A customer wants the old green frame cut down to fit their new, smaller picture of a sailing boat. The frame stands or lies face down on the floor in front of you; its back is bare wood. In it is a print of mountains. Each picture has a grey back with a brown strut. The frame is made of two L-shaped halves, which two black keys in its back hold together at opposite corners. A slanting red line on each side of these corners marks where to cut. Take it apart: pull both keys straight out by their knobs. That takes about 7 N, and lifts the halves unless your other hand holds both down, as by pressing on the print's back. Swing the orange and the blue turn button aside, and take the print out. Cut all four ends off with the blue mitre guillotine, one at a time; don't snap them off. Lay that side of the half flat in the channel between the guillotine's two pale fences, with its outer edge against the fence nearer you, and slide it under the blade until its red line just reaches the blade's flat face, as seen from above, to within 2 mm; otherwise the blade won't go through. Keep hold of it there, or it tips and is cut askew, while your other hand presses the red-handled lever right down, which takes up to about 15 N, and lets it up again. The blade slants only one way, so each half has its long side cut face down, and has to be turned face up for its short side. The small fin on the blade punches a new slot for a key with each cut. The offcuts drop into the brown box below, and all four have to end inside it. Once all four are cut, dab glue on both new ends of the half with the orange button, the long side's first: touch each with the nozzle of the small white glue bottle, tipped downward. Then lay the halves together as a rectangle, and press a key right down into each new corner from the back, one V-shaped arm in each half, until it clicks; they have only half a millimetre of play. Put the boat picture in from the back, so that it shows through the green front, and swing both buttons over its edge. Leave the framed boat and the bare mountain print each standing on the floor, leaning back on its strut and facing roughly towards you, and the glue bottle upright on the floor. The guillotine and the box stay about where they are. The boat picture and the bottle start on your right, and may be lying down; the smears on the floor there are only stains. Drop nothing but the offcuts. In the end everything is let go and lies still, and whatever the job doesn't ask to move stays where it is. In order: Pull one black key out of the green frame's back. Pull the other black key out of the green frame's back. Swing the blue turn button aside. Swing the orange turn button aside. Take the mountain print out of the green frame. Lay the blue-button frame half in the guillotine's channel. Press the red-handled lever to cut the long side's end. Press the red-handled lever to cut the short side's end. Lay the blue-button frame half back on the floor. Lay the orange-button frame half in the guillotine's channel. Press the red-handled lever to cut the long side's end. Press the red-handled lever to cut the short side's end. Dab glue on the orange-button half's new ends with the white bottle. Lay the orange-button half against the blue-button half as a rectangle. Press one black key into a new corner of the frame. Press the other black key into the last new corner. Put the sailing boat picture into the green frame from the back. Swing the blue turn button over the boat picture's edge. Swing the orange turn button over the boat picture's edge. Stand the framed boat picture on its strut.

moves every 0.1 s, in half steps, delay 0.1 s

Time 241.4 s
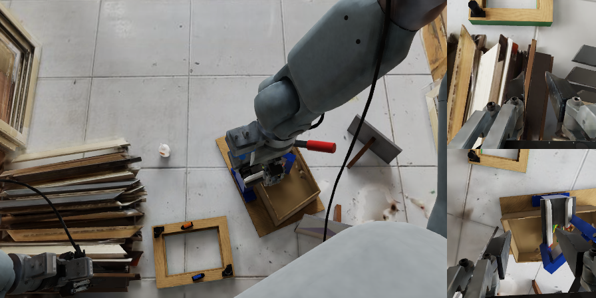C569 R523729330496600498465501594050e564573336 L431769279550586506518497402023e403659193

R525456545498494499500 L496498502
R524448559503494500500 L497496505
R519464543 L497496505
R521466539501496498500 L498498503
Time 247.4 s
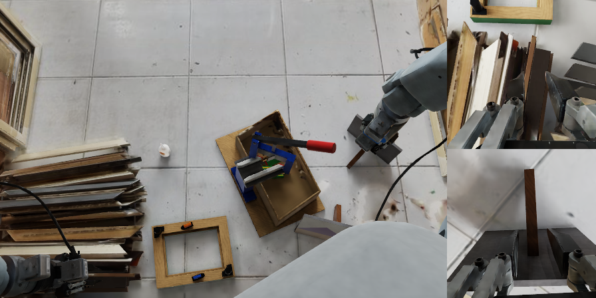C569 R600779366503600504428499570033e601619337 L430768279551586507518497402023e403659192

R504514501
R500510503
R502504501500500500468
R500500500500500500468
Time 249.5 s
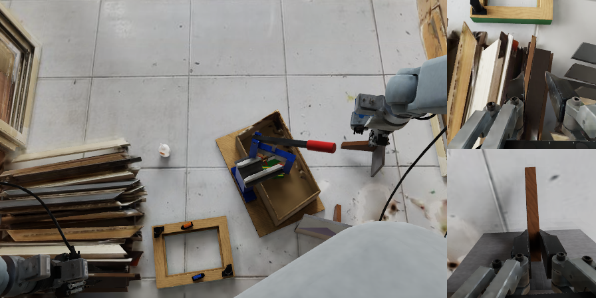C569 R600778365504600504536495593012e615622329 L430768279551586507518497402023e403659192

R500500500502608504490
R495498507511570508490
R492496514522532511490
R490494507522524513490
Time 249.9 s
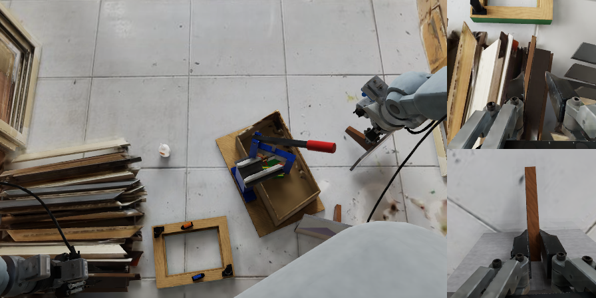C569 R599777367501599511579492561012e621624324 L430768279551586507518497402023e403659192

R488492506522522513490
R487492511524522515490
R487494508524522515490
R490498507522522513490
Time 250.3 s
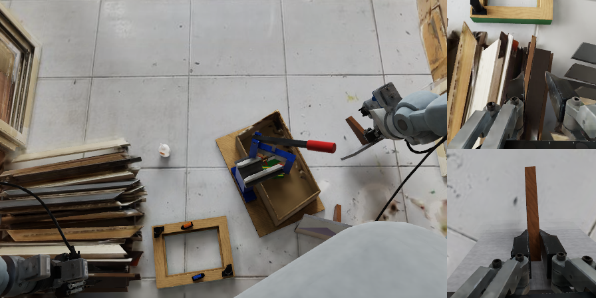C569 R597776370495595529589491545012e626623320 L430768279551586507518497402023e403659192

R490500507522522513490
R491502509524522512490
R490502507524522512490e504526491
R485508507522522513490e497534493
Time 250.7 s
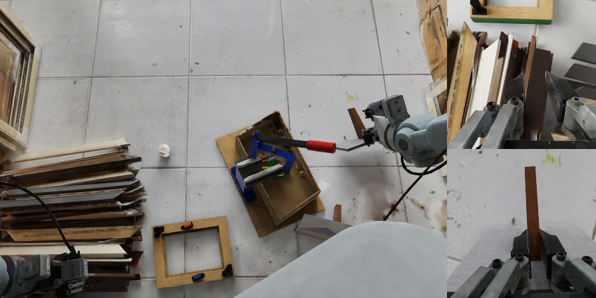C569 R595776373493588547596493528012e627626318 L430768279551586507518497402023e403659192

R488512506521520512490
R493512503513512506490
R497512505511510505490
R497510510513512506490
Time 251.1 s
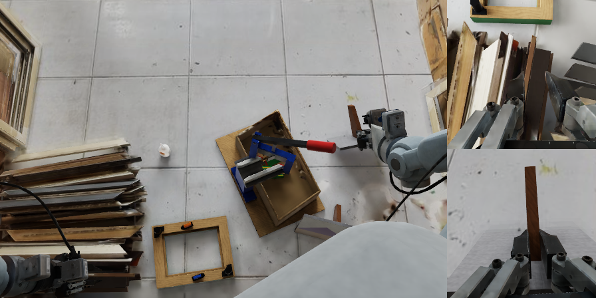C569 R593778374493582557598496518012e626632318 L430768279551586507518497402023e403659192

R495514507513512506490
R497512508513512506490
R499508504505506503490
hold
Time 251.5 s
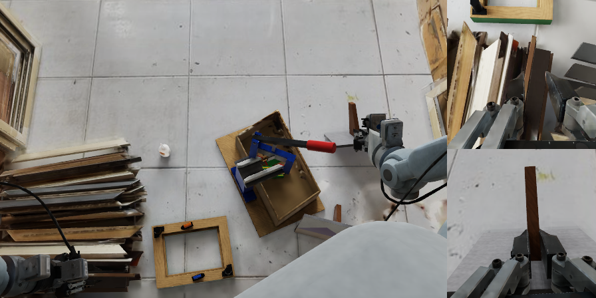C569 R592780375494577564600500510012e623637318 L430768279551586507518497402023e403659192

R502498504
R502498504
R502498504
R502498504
R502498504
R502498504
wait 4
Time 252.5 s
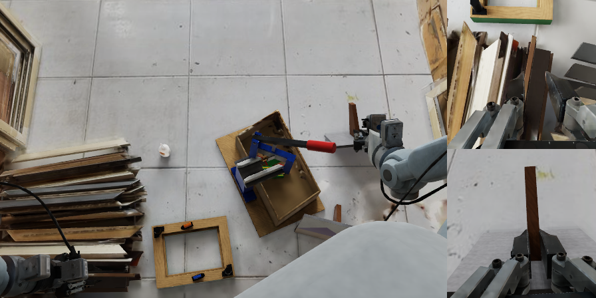C569 R592780376494577564600500509012e623637318 L430768279551586507518497402023e403659192

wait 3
R500502500500500500506
R500506500
R502510487
R500514473
R501518464
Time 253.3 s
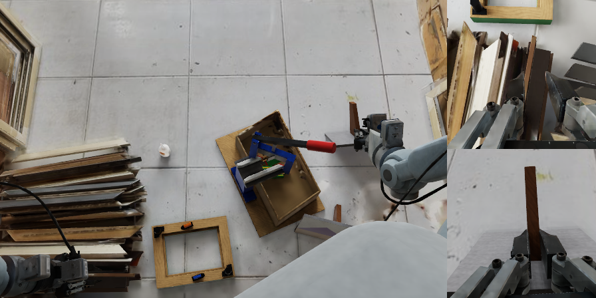C569 R593780376494576565600500509012e623638318 L430768279551586507518497402023e403659192

R499522463e506518485
R499522463e509518484
R500522466
R500520473
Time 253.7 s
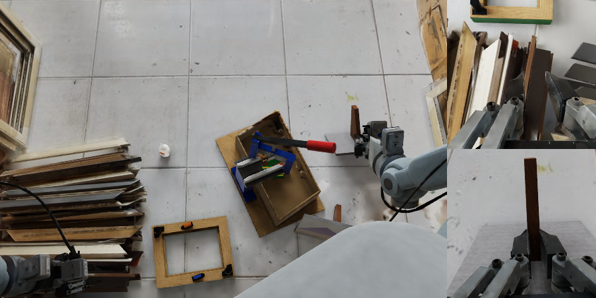C569 R593782372494576565600500509012e624640316 L430768279551586507518497402023e403659192

R500520473
R501520474
R500520476
R500520476e506518485
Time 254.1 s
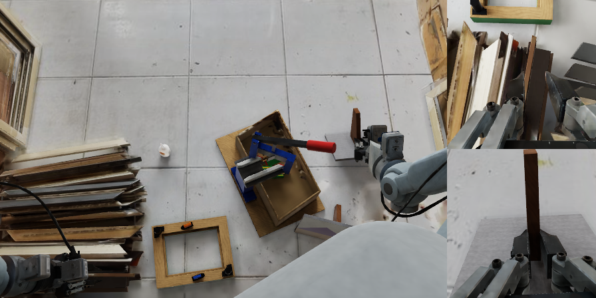C569 R593784370494576565600500509012e624641315 L430768279551586507518497402023e403659192

R499516480e508514486
R500510486
R499508487
R501508488
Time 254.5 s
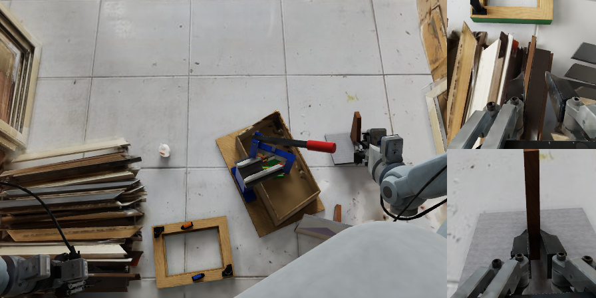C569 R593785369494576565600500509012e624643314 L430768279551586507518497402023e403659192

R501508488
R501508488
R501506488
R501506488
R500506490
R500506490
R500506490
R500506490
R499504494
